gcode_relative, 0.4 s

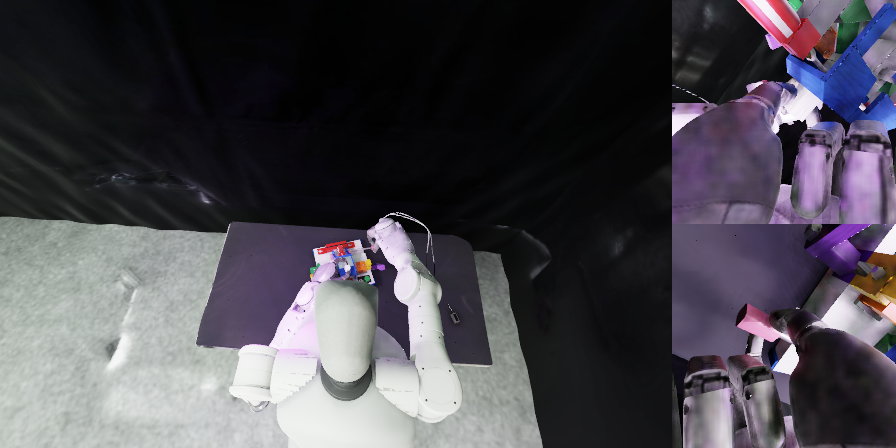R 603 -116 54, -22 -8 -97, -97 -12 23, 15, tips -37 -83 196, -34 -105 195, -18 -75 99, 1 -78 91, 19 -87 80. L 453 0 132, 39 -78 -49, 91 42 5, 18, tips -41 83 195, -40 109 195, -17 75 101, 3 76 93, 21 82 84. Camera -86 36 1324, 53 2 -85, 8 -100 2

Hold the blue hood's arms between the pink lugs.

T1 G91 G1 X-0.8 Y-0.4 Z-1.1 A0.6 B-1.3 C1.9 S9.4
T2 G91 G1 X-1.2 Y-0.1 Z0.3 A0.0 B0.0 C0.0 S10.0
